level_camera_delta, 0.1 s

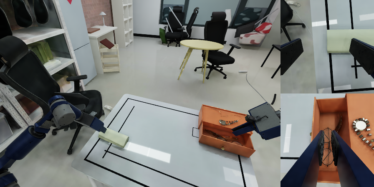R 471 541 406, -56 82 15, 35 7 93, 12. L -228 578 459, 18 91 38, 91 0 -42, 86. Base. Camera 654, 0 61 80, 100 0 0

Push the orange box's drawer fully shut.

R500500500500500500499 L492492490502499499500 B500500500
